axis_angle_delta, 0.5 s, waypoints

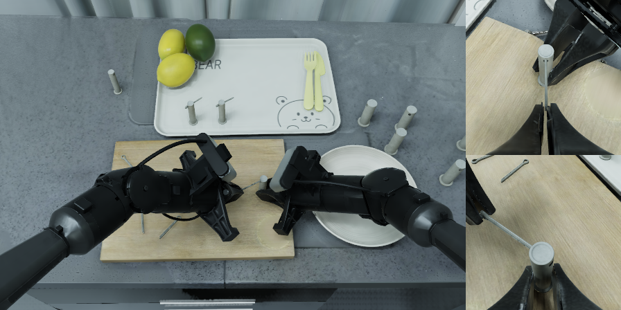R 330 -33 37, 31 73 -61, 92 -38 1, 13. L 304 21 77, 35 -59 -73, -87 -50 0, 2. Camera 5 11 705, 51 2 -86, 3 -100 -1

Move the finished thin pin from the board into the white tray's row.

right position: -0.1 0.0 -0.2; rotation: -0.42 0.79 0.45 0.4; gripper: 0.0
left position: 0.4 -0.7 0.0; rotation: -0.45 -0.89 0.11 0.2; gripper: 0.0
